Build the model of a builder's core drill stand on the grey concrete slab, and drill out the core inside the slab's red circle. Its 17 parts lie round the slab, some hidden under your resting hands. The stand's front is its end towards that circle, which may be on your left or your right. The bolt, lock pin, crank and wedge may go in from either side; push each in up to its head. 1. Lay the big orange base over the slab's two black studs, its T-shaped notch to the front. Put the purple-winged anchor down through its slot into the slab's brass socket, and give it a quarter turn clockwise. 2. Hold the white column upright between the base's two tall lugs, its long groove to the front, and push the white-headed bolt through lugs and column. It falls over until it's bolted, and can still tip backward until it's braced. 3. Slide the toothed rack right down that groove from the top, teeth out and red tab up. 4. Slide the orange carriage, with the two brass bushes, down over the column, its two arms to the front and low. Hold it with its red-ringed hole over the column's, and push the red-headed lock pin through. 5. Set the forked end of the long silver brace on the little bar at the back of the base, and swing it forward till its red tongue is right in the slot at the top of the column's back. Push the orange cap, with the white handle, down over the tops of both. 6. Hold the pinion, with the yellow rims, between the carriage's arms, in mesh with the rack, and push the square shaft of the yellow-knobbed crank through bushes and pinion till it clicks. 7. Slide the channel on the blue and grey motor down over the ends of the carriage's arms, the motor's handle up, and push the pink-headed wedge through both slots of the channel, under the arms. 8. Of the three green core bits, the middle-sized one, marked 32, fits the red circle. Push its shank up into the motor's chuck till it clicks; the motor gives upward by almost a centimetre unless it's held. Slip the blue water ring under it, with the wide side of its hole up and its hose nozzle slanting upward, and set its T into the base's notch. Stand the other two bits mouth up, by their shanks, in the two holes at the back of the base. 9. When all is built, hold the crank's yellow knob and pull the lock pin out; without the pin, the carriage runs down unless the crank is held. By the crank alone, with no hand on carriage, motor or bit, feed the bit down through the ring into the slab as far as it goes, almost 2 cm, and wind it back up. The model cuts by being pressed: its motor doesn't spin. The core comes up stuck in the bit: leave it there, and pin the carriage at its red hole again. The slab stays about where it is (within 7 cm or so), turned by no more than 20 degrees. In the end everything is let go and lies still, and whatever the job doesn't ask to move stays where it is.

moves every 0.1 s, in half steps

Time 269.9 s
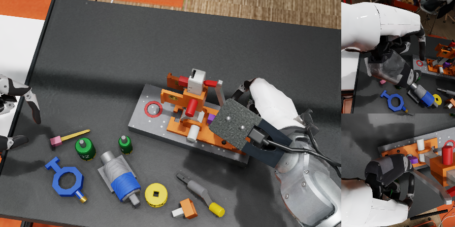C566 R525660324443578525538498593007e559617248 L453635305571566475449523417023e415599258

R501504506490500502498
R500504502496500499498
R498504498500500498498
R497502494505500495498
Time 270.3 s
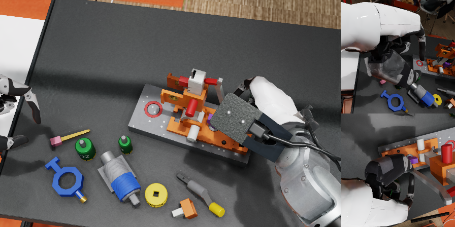C566 R525660324443579524538499593007e558617249 L453635305571566475449523417023e415599258

R497502492507500495498
R494504499500500490498
R489504506491500485498
R493506505490500487498
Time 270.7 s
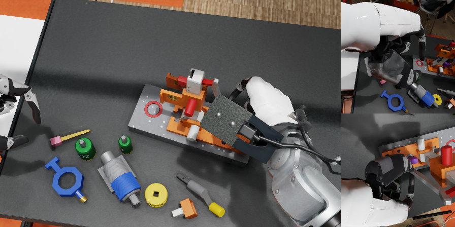C566 R525660324448582524538498592007e558617250 L453635305571566475449523417023e415599258

R496506501495500493498
R496504499
R496502501
R496502501
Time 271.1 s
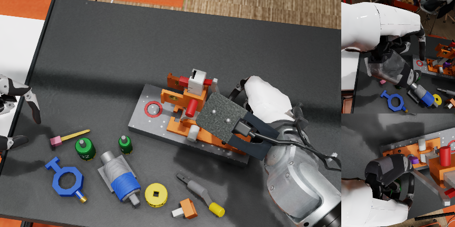C566 R524661324449583523538498592007e557616251 L453635305571566475449523417023e415599258

R496502501
hold
hold
hold
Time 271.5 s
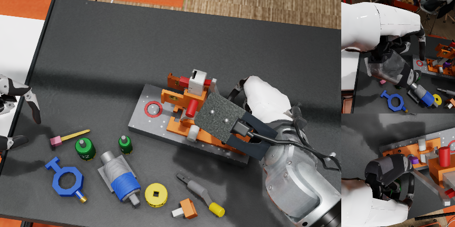C566 R524661324450583523538498592007e557616252 L453635305571566475449523417023e415599258

hold
R492502501497498492498
R488504504491496483498
R492506501491496485498
R496506499497498492498
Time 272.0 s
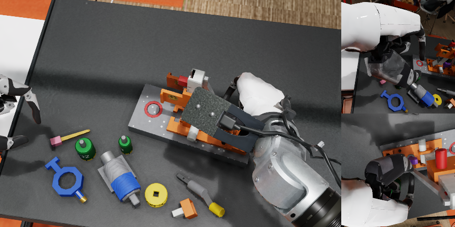C566 R523661325455587519536498593007e555615255 L453635305571566475449523417023e415599258

hold
hold
hold
hold
R500502498500500498514
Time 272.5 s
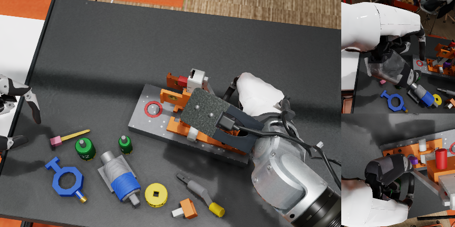C566 R523661325456587519536498593007e555615255 L453635305571566475449523417024e415599258

R500502498498500500511
R500502498498500500506
hold
hold
hold
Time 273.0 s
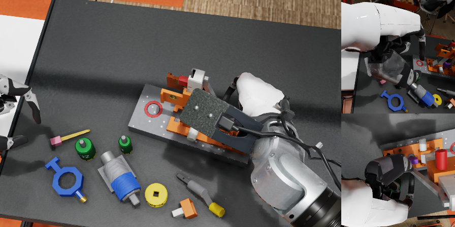C566 R523661325456588520536497593008e555615255 L453635305571566475449523417024e415599258

R502498498498500500515
R504494497498500500515
R512480496500500500510
R520466497502500500505
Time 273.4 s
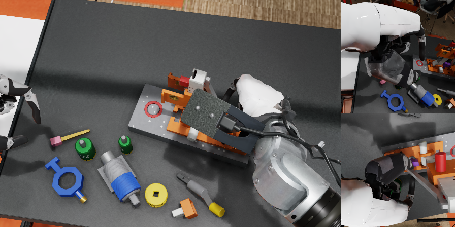C566 R523660324455588517535500594018e556614255 L453635305571566475449523417024e415599258

R524456496
R522450498
R514464502
R509478505
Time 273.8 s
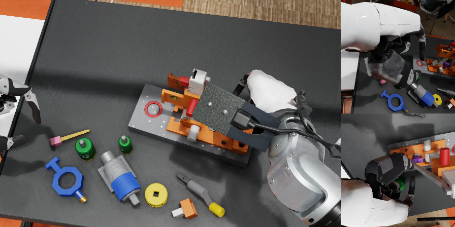C566 R526655323455588517535500594018e558611253 L453635305571566475449523417024e415599258

R505488505
R507488505
R507488507
R505492505
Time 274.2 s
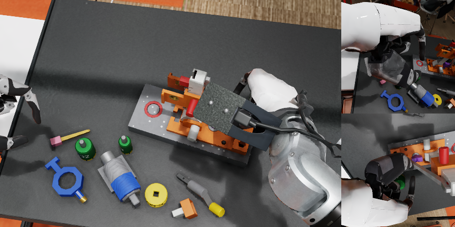C566 R526654323455588517535499594018e558611253 L453635305571566475449523417024e415599258

R505496503
R504498501
hold
hold
hold
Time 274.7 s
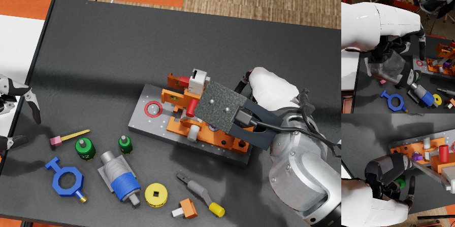C566 R526654323455588518535499593018e559610253 L453635305571566475449523417024e415599258

R497500482502492489527
R492498465503482479527
R485512446499474470516
R477528435494472466505
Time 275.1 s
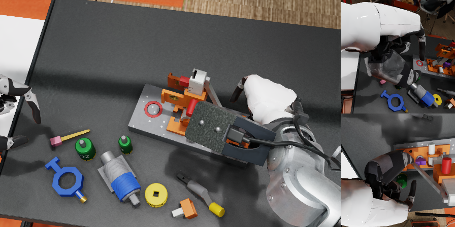C566 R525654317464592515526494596042e560609252 L453635305571566475449523417024e415599258

R470536432494470466500
R468540430494470466500
R469542432494470466500
R469544432494472466500
